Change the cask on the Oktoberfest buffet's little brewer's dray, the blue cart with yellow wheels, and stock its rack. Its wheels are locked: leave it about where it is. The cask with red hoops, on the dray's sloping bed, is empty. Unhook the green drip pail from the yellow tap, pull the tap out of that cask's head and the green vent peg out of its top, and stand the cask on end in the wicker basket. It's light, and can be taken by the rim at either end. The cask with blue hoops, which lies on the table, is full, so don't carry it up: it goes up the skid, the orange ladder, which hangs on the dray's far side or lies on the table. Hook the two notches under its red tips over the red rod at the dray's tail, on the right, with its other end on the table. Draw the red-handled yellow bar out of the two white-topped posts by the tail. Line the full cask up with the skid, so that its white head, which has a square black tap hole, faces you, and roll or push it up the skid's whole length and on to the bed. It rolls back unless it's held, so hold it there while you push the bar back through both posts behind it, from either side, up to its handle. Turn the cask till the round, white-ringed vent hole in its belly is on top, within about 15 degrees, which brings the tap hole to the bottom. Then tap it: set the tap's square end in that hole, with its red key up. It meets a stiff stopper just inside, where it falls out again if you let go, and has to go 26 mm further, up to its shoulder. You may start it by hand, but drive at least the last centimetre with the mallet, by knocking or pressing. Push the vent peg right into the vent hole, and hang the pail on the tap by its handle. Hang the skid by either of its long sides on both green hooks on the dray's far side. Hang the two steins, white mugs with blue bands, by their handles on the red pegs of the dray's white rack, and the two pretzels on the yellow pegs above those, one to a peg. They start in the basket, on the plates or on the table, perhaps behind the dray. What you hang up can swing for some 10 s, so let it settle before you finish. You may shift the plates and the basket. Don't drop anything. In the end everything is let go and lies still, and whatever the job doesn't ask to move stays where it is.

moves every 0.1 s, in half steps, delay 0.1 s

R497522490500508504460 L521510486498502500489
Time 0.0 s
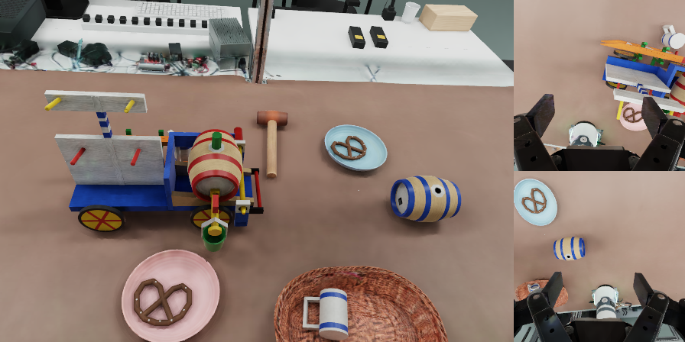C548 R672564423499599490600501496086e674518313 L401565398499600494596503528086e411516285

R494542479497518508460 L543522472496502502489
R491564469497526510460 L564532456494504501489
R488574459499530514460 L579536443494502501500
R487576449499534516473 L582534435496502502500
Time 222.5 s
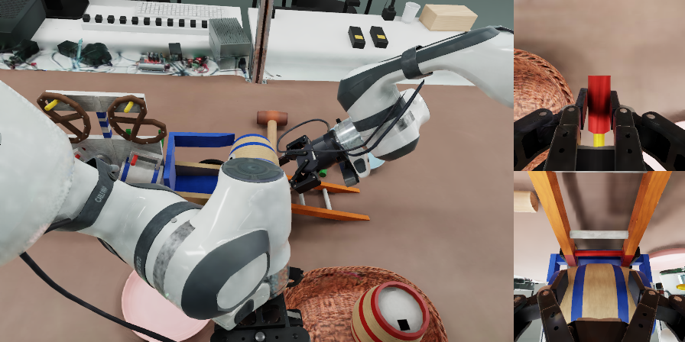C548 R526658385426567495508501400074e633537329 L518655286513595471401512493022e428516267

R428492492 L482508520
R434488494 L482508520
R436486494 L482508520
R442482495 L482508520
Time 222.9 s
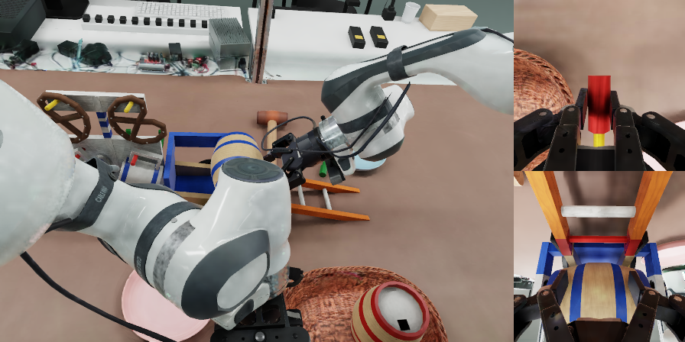C548 R516656384426567495508501400074e630539329 L518655287513595471401512493022e428516268

R446478495 L482508520
R450476494 L484508517
R452476494 L485506513
R464484495 L489504507
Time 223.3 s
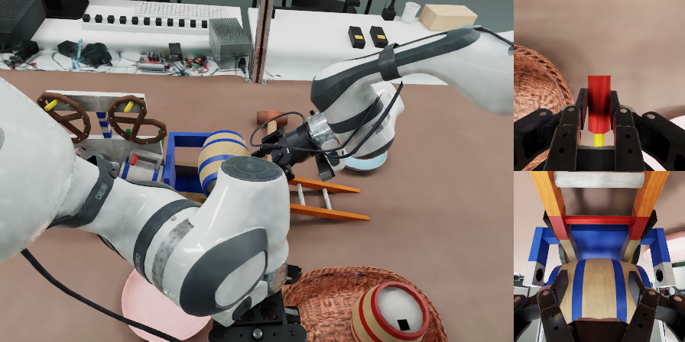C548 R511653384426567495508501400074e628540328 L517656288512595473401511493022e428516268

R466486495 L492502503
R470488495 L494502503
R470488495 L494502503
R474492496 L494502503
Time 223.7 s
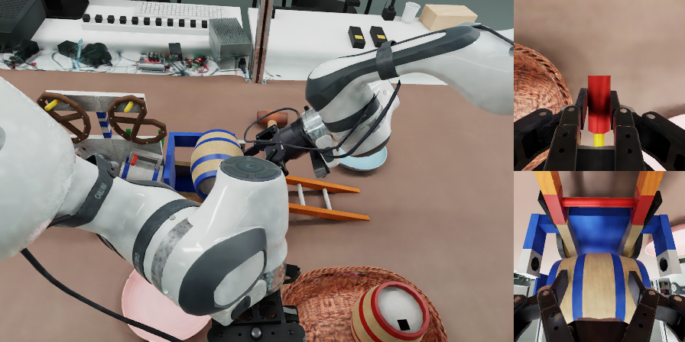C548 R508650384426567495508501400074e627540328 L517656289512595473401511493022e428516268

R476494496 L494502503
R476494496 L494502503
R476494496 L494502501
R474492496 L496500502
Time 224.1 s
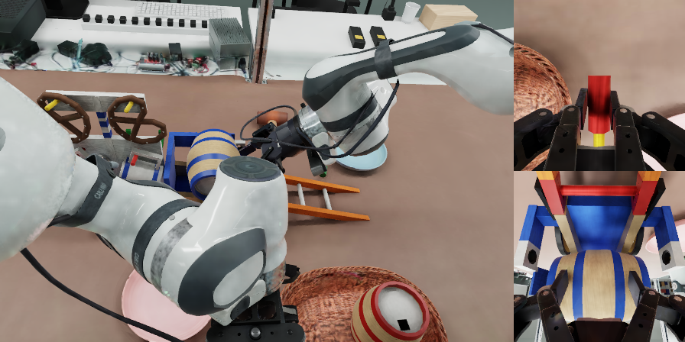C548 R506649383426567495508501400074e627541328 L517656289512595473401511494022e428516268

R476494496
R480498496
R486502497
R488504497
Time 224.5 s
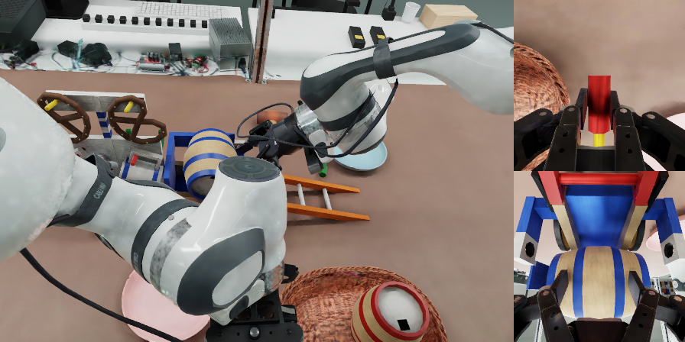C548 R504647383426567495508501400074e626541327 L516656289512596473401511493022e428516268

R490506497
R490506497
R490504497
R490504497
R490504497
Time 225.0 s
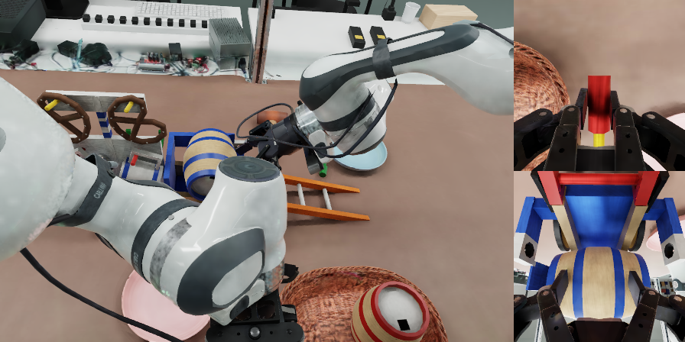C548 R504648383426567495508501400074e626541327 L516656289512596473401510493022e428516268

R490504497
R490504497
R490502499
R492502499
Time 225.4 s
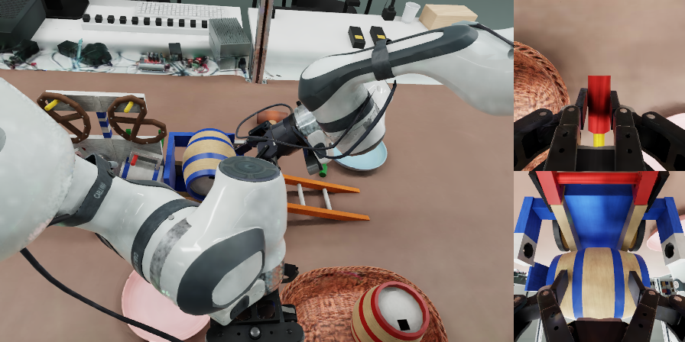C548 R503648383426567495507501400074e626541327 L516656289512596473401510493022e428516268

R494500499
hold
hold
hold
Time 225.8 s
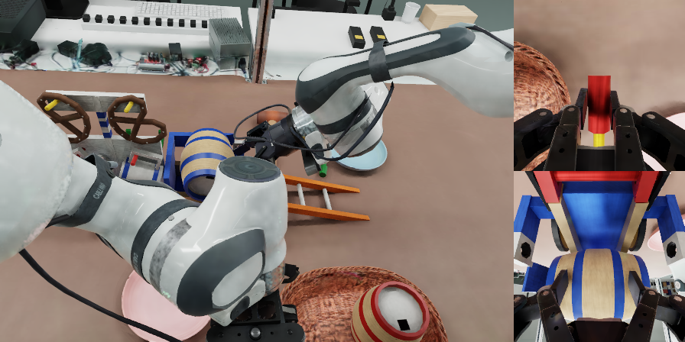C548 R503648383426567495507501400074e625542327 L516656289512596474401510493022e428516267

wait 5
L500500504
L499500508
L499500512
L499500514
L499500516
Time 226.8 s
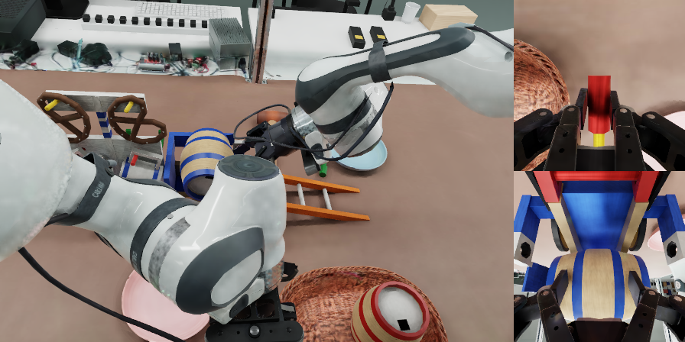C548 R503648383426567495507501400074e625542327 L516656291512596474401510492022e428516267

L499500516
L499500516500500500490
L501500516
L501500514
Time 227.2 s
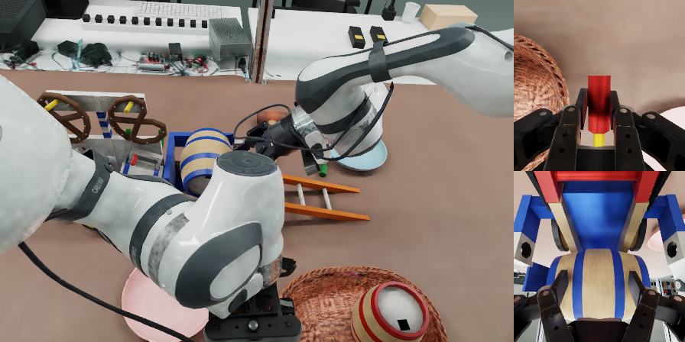C548 R503648383426567495507501400074e625542327 L515656292512596475401510492022e428516268

L501500510
L503500508
L503500508
L503500506
L503500506
L503500506
L503500506
L503500506
L503500506
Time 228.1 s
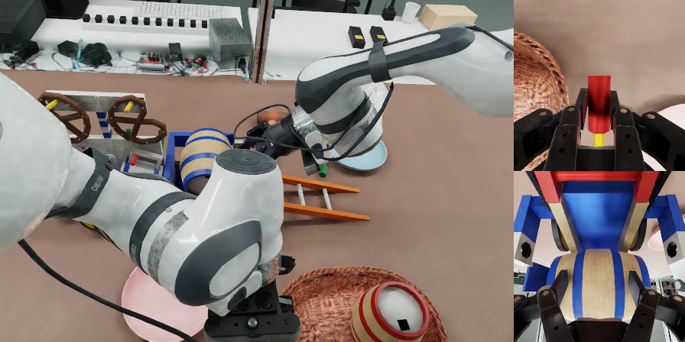C548 R503648383426567495507501400074e625542327 L515656293512596475401510492022e428516268

L504500502
L506500499
L507500495
L505500494
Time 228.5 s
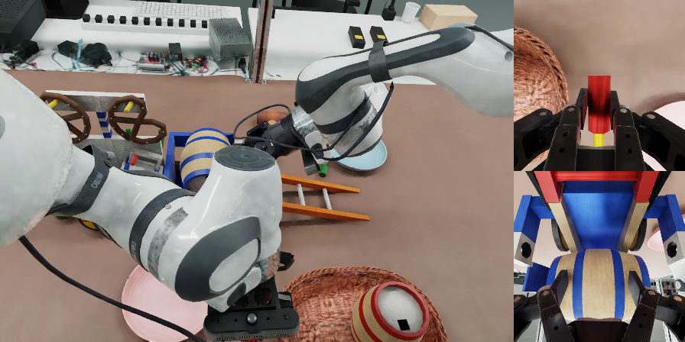C548 R503648383426567495507501400074e625542327 L515656294512596475401510491022e428516268

L505500494
L505500494
L505500494
L505500494
L505500494
L502502496
hold
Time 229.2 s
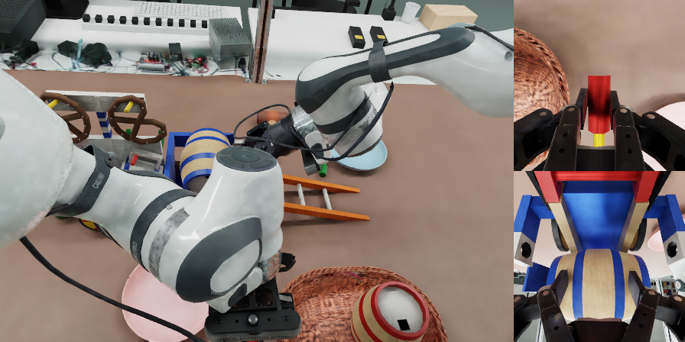C548 R503648383426567495507501400074e625542327 L515656294512596475401510492022e428516268

hold
hold
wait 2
L502502502
L501502508
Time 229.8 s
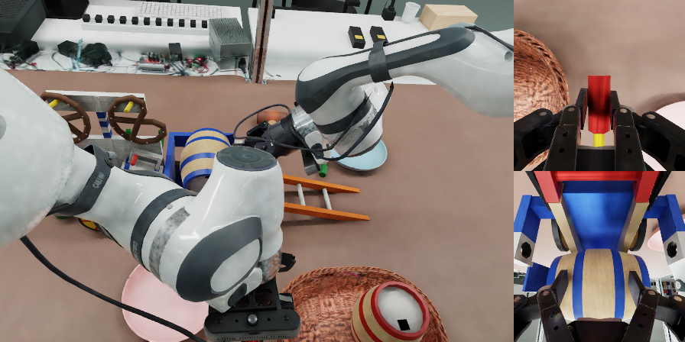C548 R503648383426567495507501400074e625542327 L515656294512596475401510492022e428516268

L503500512
L501500516
L500500518
L500500518
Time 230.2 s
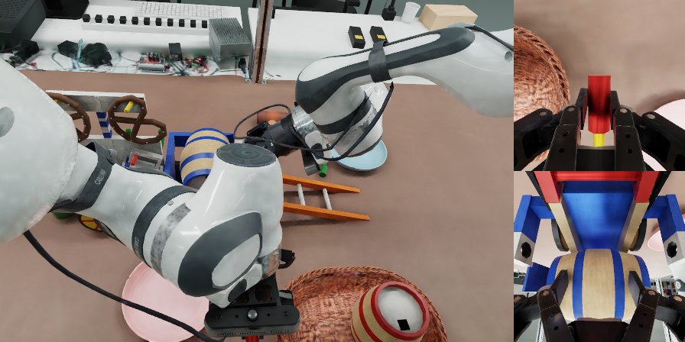C548 R503648383426567495507501400074e625542327 L515656296512596474401510492022e428516270

L500500520
L498500520
L498500520
L498500522
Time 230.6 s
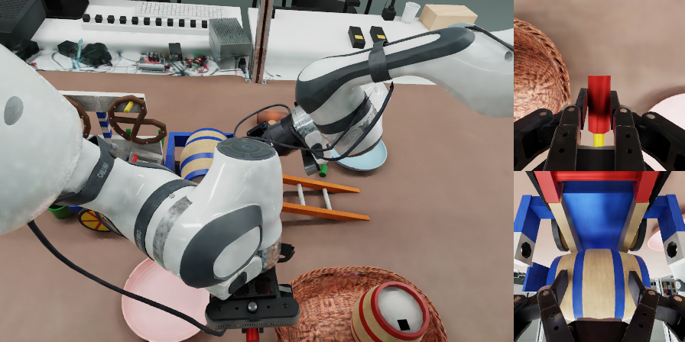C548 R503648383426567495507501400074e625542327 L515656298512596474401510492022e429516271

L498500522
L500500528
L500500528
L500500524
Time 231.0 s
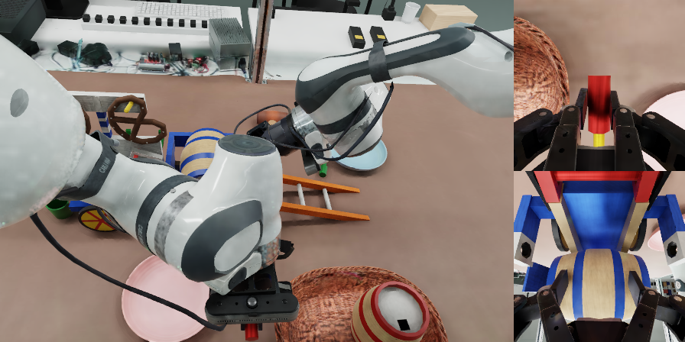C548 R503648383426567495507501400074e625542327 L515656300512596474401510492022e429516272

L501502512
L501502506
L502502504
L502502504
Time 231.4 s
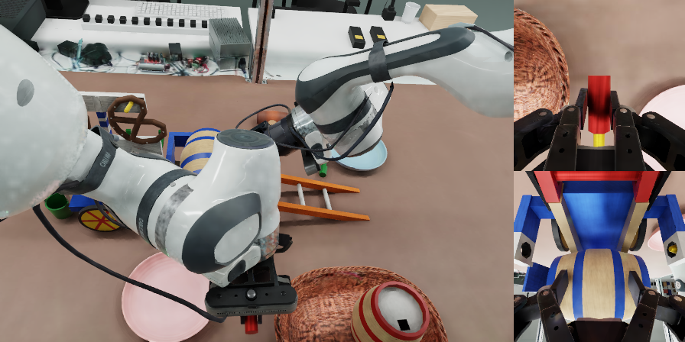C548 R503648383426567495507501400074e625542327 L515656301512596474401510492022e429516273

L502502504
L502502504
L502502504
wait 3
L502500496
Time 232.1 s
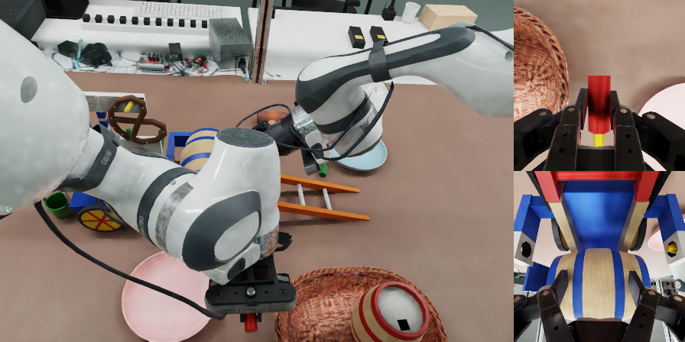C548 R503648383426567495507501400074e625542327 L515656302512596474401510492022e429516273

L502500496
L502500496
L502500496
L502500496
L502500496
L502500496
L502500496
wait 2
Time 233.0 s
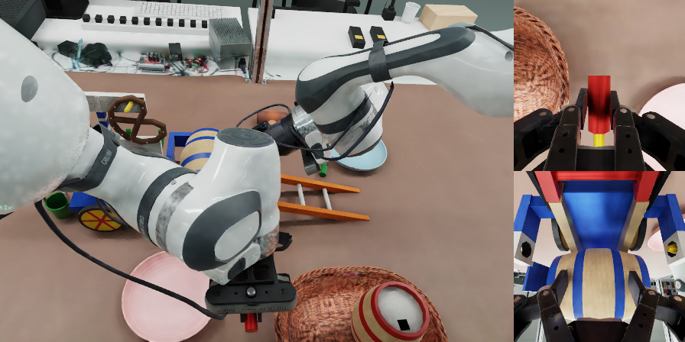C548 R503648383426567495507501400074e625542327 L515656302512596474401510492022e429517274

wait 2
L500500518
L499500538502500498490
L497498560
L495498578
L494498586
L494498590496500496490
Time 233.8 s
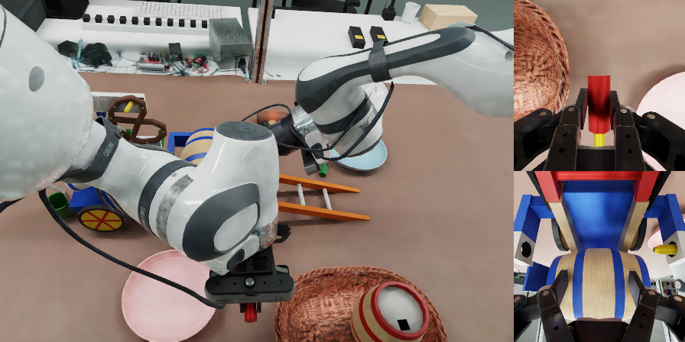C548 R503648383426567495507501400074e625542327 L514656309512596476401511493023e429517277

L492498588
L490498585
L491496583
L491496580
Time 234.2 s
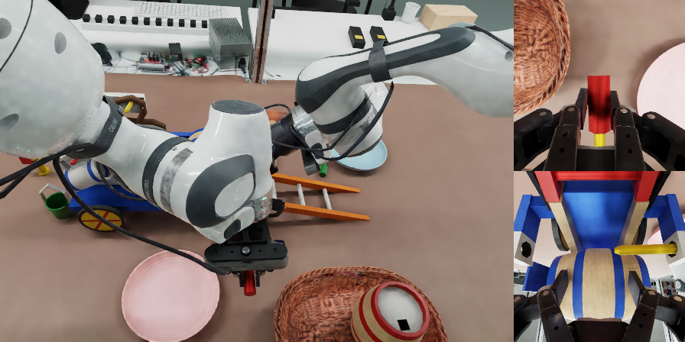C548 R503648383426567495507501400074e625542327 L514656321514596476401513493023e430518284

L489494575
L490494569
L491494559
L491494551
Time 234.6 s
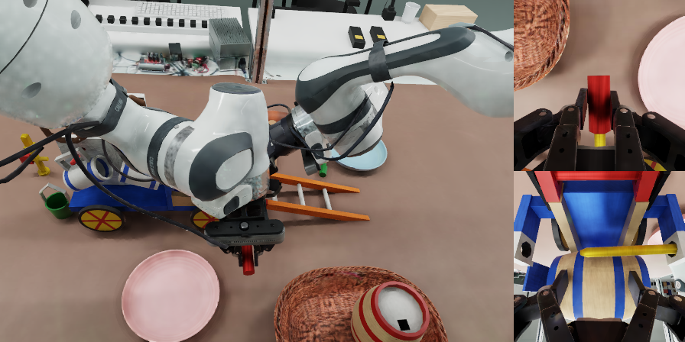C548 R503648383426567495507501400074e625542327 L513656331514596476401513493023e430519290

L492494543496500500490
L492494539
L493492534
L493492534
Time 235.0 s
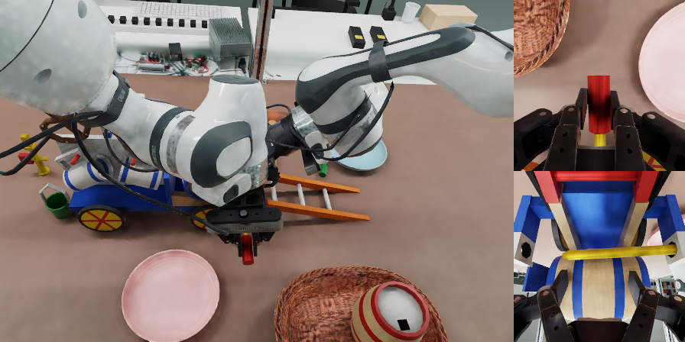C548 R503648383426567495507501400074e625542327 L513656334514596475401513492023e430520293

L493492534
L493492536
L493492534
L494492528
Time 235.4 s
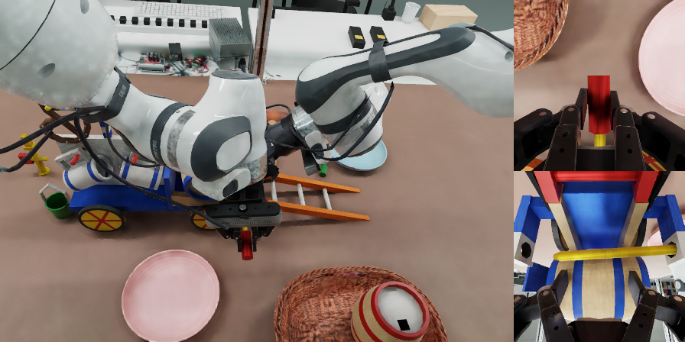C548 R503648383426567495507501400074e625542327 L513656337514596475401513492023e430520294

L494492522
L494492518
L494492518
L497494516
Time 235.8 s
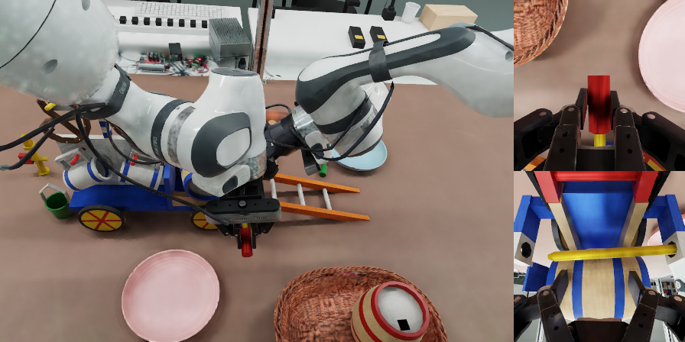C548 R503648383426567495507501400074e625542327 L512656338514596475401513492023e430521295

L497494510
hold
L499498494
L499498492
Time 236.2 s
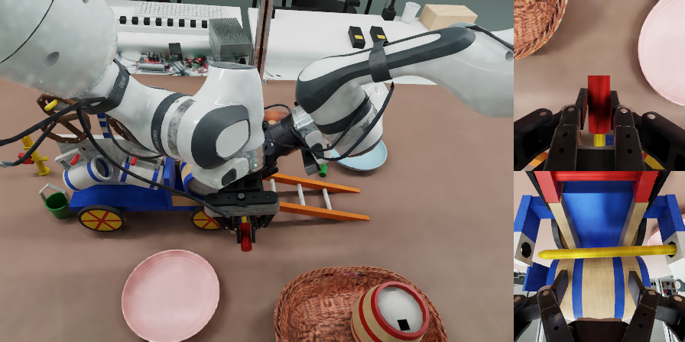C548 R503648383426567495507501400074e625542327 L512656340515595474401513492023e430521296

L499498492
L499498492
L499498492
L499498492
L499498492
L499498494
L499498494
L498498496
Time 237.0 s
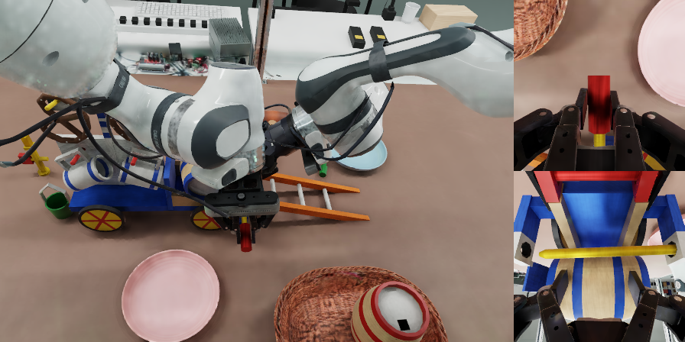C548 R503648383426567495507501400074e625542327 L512656340515595474401513492023e429521296

L498498496
L500500500
L499500506
L499500510
L501500514
L500500520
L500502524
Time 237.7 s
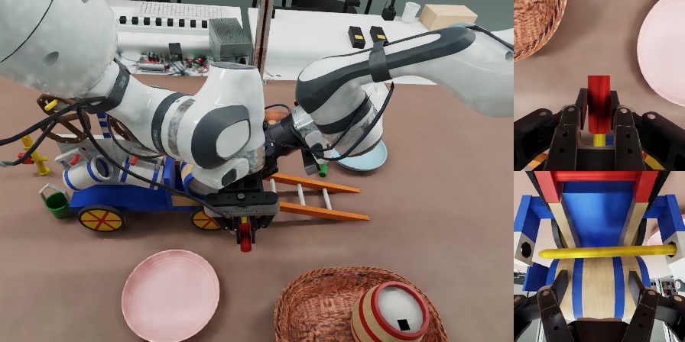C548 R503648383426567495507501400074e625542327 L512656340514596474401513493023e429521297

L499502530
L501502532
L501502532
L501502532
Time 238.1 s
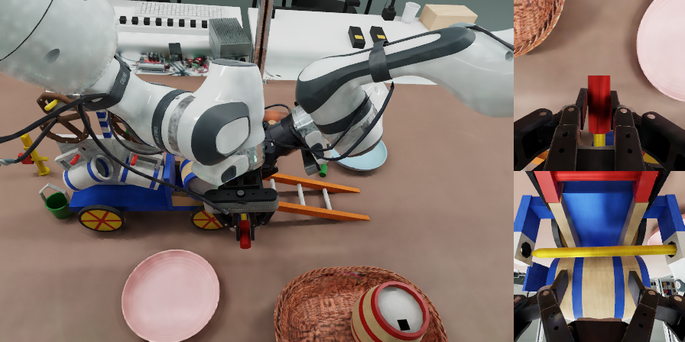C548 R503648383426567495507501400074e625542327 L512656343514596474401513493023e429522298

L501502536
L501502538
L501502538
L501504536
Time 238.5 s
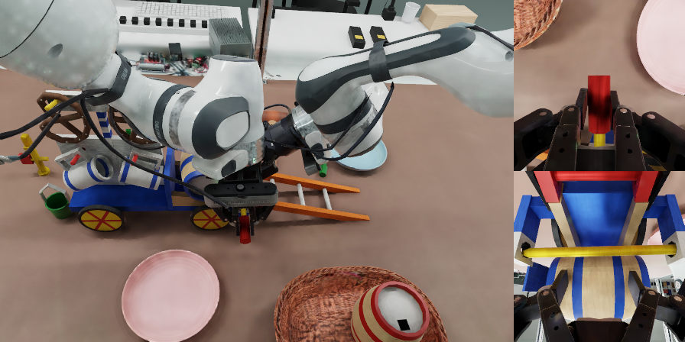C548 R503648383426567495507501400074e625542327 L511655345514596474401512493023e429522300

L501504532
L501504532
L501504534
L501504532
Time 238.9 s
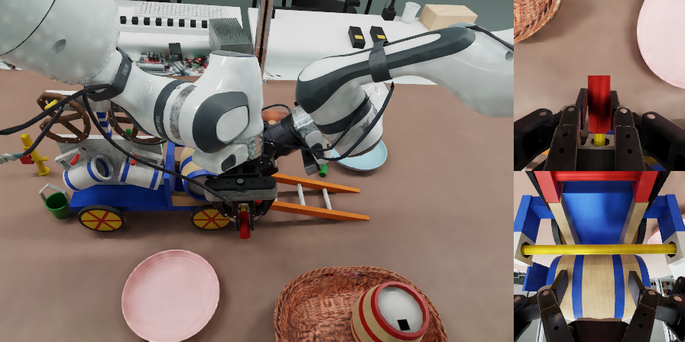C548 R503648383426567495507501400074e625542327 L511655348514596474401513493022e429523301

L502504526
L502504520
L503504516
L503504514
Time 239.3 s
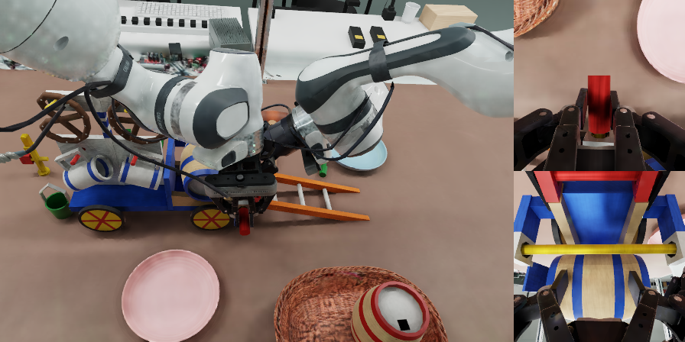C548 R503648383426567495507501400074e625542327 L511655350514596474401512493022e429523302

L503504512
L503504508
L502504504
L502504504
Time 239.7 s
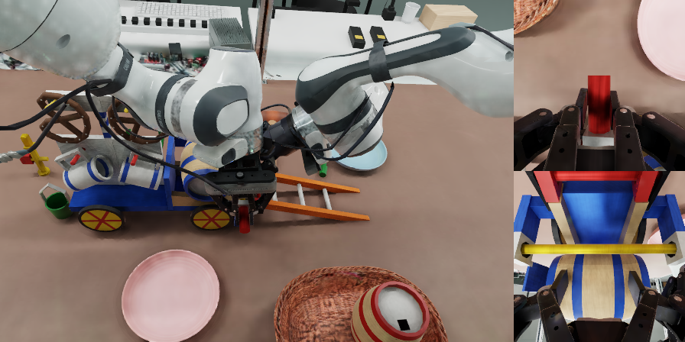C548 R503648383426567495507501400074e625542327 L511655351514595474401512493022e429524303

L502504504
R508498501 L502502502500500500518
R516498501 L500500498500500500518
R524496502 L500500498500500500518
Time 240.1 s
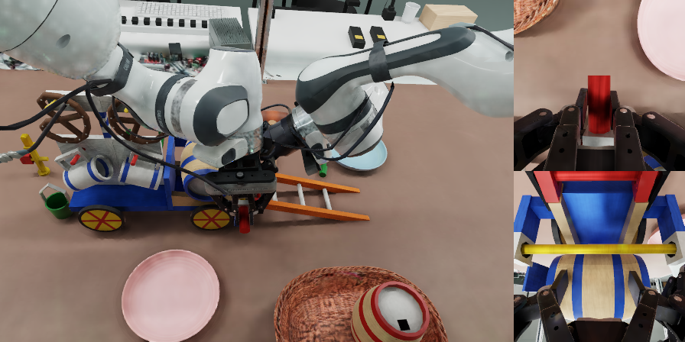C548 R504648383426567495507501400074e626541327 L511655351514595474401513493035e429524303

R530494503 L498502498500500500511
R532490503 L491484485
R532488501 L486462477
R540478502 L477436468
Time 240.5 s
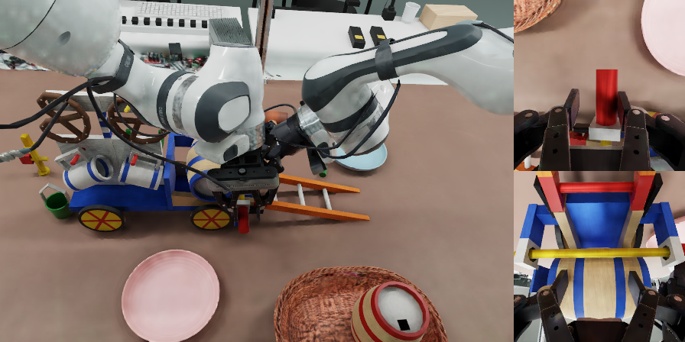C548 R507648384427568495507500400074e628539327 L512653352515596474401513493040e429523301

R546470502 L467412461496498502500
R542472500 L465418461
R537450507510496499500 L441404461496488504500
R533434513518494498500 L419396461492482503500
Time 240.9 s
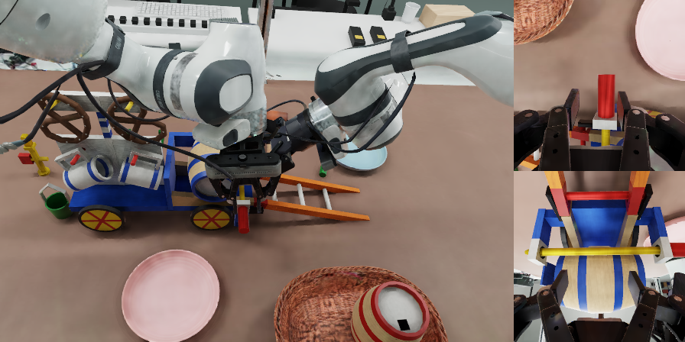C548 R512644384426568495506500400074e632535325 L511641350514595473401513492040e427520293

R504412522531490491500 L397386459490476503500
R479400530541490488500 L383380459490474503500
R459402530548490484500 L377380461492472503500
R445408527552490483500 L377382459492472501500
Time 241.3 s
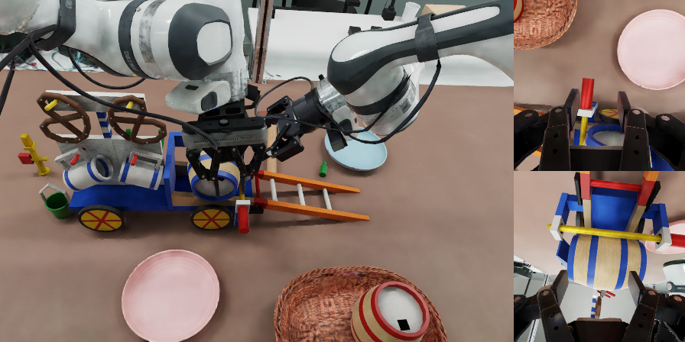C548 R512628388431573504515519403074e635531320 L496620348516594469403509479040e424516276

R448430523546490484500 L391402462492472499500
R454448522539490485500 L403420465492474499500
R462460523535492487500 L414436468490476497500
R470472523527494490500 L440462471492480497500
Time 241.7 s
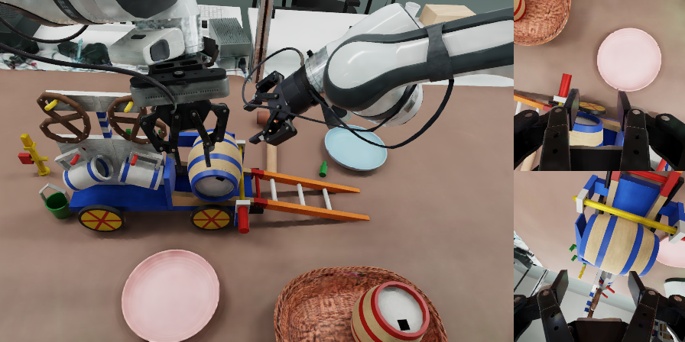C548 R508620389438577514523535409074e634530315 L482606347518593468405507468040e421515264

R470472517527494492500 L442466477490478497500
R471472513529492491500 L437464482490476497500
R469470511533490489500 L429456486488474495500
R467472507527492492500 L443462487490476495500e487504465
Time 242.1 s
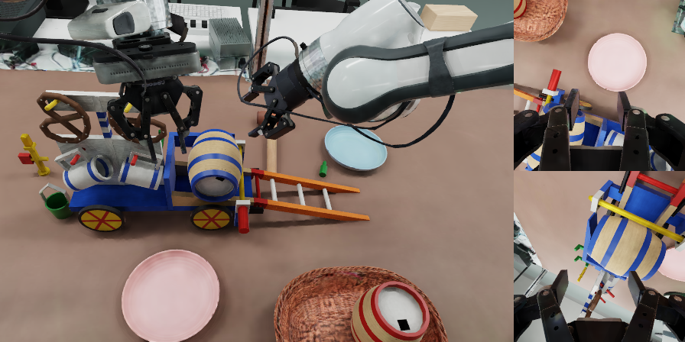C548 R507617391442579520530543415074e633530313 L472600347521592466408506460040e420516260

R467472505527492492500 L441462491492474495500
R470472503529490491500 L438464495490474497500
R470472503531490487500 L428462498488472497500
R470474501525490490500 L440470495490476499500
